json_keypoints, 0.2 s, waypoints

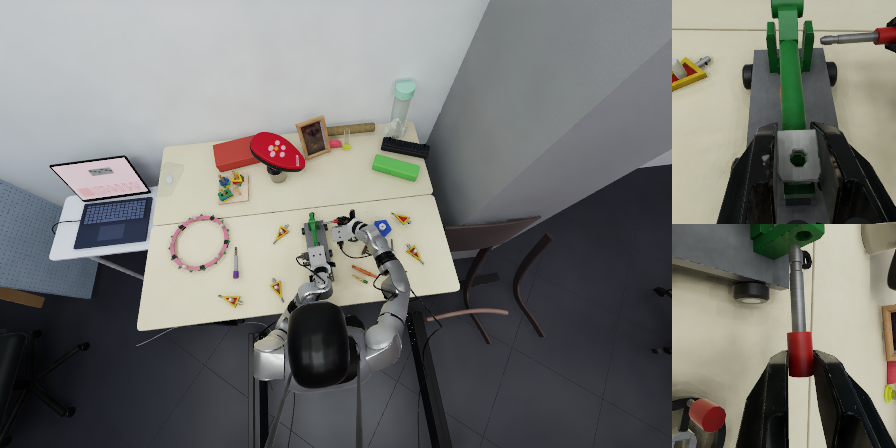R 431 -71 68, 56 57 -61, 70 8 71, 14. L 323 15 83, 86 10 -50, 10 -99 -1, 19. Camera 45 -41 994, 38 -2 -93, -9 -100 -2
{"right": {"points": [363.7, -138.8, 141.4, 418.8, -72.3, 56.3, 442.3, -69.6, 80.3]}, "left": {"points": [219.5, 3.4, 142.5, 324.9, -4.5, 82.5, 320.9, 34.2, 83.0]}}

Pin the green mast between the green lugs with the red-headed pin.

{"right": {"points": [363.9, -138.6, 141.3, 423.6, -71.4, 61.2, 437.6, -69.8, 75.4]}, "left": {"points": [219.2, 3.5, 142.8, 323.7, 4.8, 82.9, 321.6, 24.7, 83.1]}}
